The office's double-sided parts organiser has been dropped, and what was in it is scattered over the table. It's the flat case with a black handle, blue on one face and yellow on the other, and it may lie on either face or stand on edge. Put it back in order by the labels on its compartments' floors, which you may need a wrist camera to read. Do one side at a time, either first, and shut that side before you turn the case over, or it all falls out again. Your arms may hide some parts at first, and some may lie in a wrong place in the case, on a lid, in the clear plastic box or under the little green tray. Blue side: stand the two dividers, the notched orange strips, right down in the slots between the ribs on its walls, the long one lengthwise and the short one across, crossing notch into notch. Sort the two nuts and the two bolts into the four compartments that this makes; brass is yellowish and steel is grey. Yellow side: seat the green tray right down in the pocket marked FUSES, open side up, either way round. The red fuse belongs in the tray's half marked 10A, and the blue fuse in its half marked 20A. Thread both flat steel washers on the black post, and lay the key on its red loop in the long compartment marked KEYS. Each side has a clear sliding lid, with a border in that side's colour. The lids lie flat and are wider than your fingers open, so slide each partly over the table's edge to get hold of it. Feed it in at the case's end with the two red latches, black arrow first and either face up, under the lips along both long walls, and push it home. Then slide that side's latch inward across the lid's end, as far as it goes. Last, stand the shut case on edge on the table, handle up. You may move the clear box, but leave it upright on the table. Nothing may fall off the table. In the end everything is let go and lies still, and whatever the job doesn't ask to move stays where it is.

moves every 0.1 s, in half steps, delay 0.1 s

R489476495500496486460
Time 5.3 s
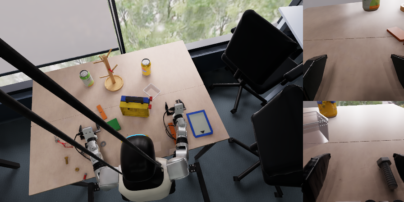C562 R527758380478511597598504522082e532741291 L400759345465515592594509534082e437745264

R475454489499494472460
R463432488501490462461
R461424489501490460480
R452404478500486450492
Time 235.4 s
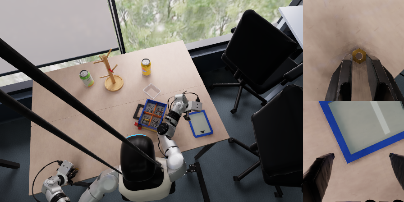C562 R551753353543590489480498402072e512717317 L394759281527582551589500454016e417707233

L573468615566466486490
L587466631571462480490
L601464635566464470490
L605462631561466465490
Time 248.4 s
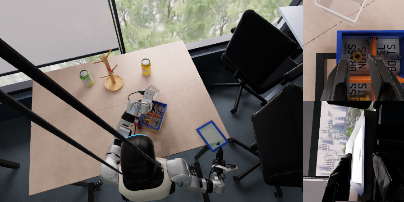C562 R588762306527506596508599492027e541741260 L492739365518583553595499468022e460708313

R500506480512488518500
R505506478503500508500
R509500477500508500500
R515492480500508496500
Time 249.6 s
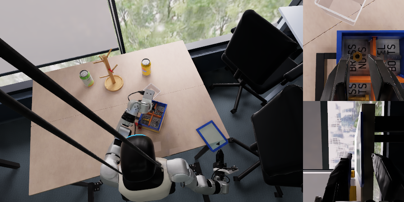C562 R588763304519500598500600500027e549736259 L492739365518583553595499468022e460708313

hold
R502502518
R506502537
R508500547
R511498546
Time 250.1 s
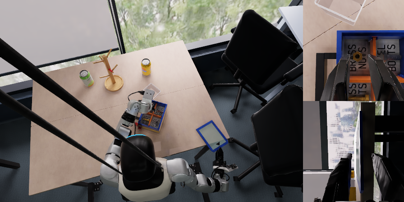C562 R588763307519500598499600500027e549736261 L492739365518583553595499468022e460708313

R507500527
R505500513
R502500504
R502498504
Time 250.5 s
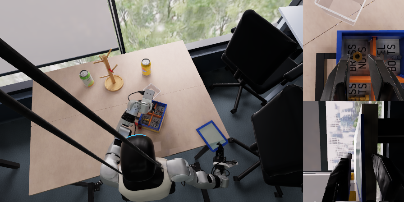C562 R590764311519501598499600499027e550736263 L492739365518583553595499468022e460708313

R500498504
R499498506
R500498504
hold
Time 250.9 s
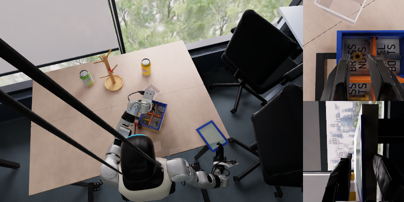C562 R590763312519501598499600499027e550736264 L492739365518583553595499468022e460708313

hold
hold
R500500500500500500474
R500500500500500502474
R500500500500500500487
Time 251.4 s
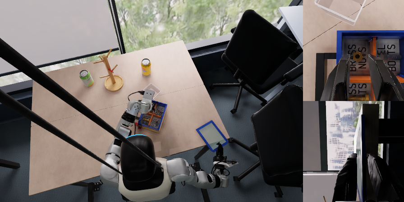C562 R590763312519501598500600499009e550736264 L492739365518583553595499468022e460709313

hold
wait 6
R498472502 L489494489506504487505
R494444501 L476490479513508471505
R461430509497480488497 L471478472521512460500
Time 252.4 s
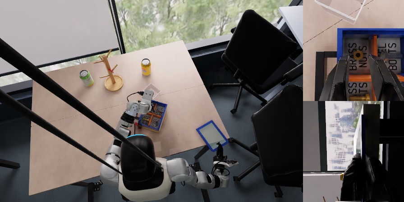C562 R589762312520503598499600497004e549737263 L491740364522582553595496468025e457712312

R433422518501460476497 L473464473525512459500
R392422531504436468497 L465458460531518443500
R364424540510422469497 L452458446535522430500e383572420
R346418544523412477497 L454456450536520434500e389556414
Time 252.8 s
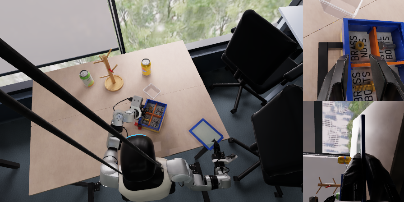C562 R578751315496505600513599496004e545739261 L483739358546565560588474461026e445726304

R342418544532410486497e524480489 L477450459533518443500
R342418542542414499497e524484503 L488454468528516451500
R344418540551418508497 L469464474523510456500
R346420540559428515497 L452464462529514443500
